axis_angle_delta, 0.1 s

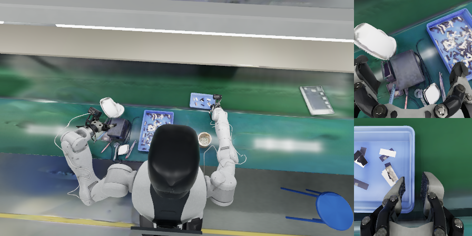R 661 -330 3, 74 -4 -67, -5 -100 0, 27. L 355 438 289, 75 -33 -58, -41 -91 0, 120. Camera 16 -23 1234, 37 2 -93, 7 -100 1

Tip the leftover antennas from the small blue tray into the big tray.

right position: 0.1 0.1 -0.2; gripper: 0.0
